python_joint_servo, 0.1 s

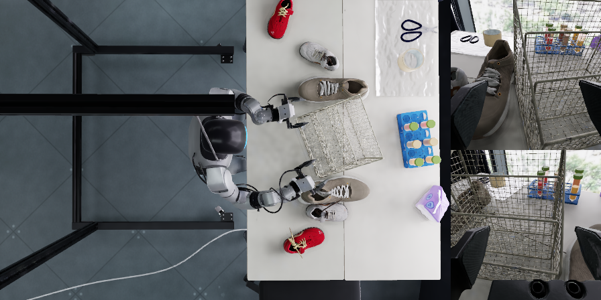R joints -37 -28 -9 -22 33 58 18, 381 -107 190, 83 53 -19, 53 -85 -6, 80. L joints -25 10 -13 -51 -41 60 62, 320 114 185, 98 14 -15, 15 -99 6, 80. Camera -3 -57 1976, 2 1 -100, 100 1 2
right.servo_j([-0.644, -0.487, -0.164, -0.390, 0.582, 1.017, 0.310])
right.gripper.move(0.080)
left.servo_j([-0.429, 0.179, -0.226, -0.886, -0.711, 1.044, 1.081])
left.gripper.move(0.080)

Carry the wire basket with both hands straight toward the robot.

right.servo_j([-0.750, -0.423, -0.118, -0.238, 0.458, 0.883, 0.206])
left.servo_j([-0.574, 0.092, -0.392, -0.723, -0.491, 0.986, 1.265])
